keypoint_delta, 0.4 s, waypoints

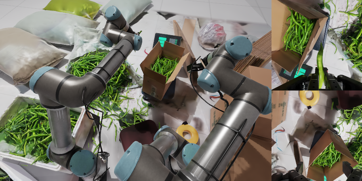R 321 586 528, -2 88 48, -100 1 -6, 88. L -14 672 872, 35 86 36, -94 34 10, 12. Camera 1228, 0 82 57, 100 0 0

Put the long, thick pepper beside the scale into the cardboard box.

L605585528502511461481520463
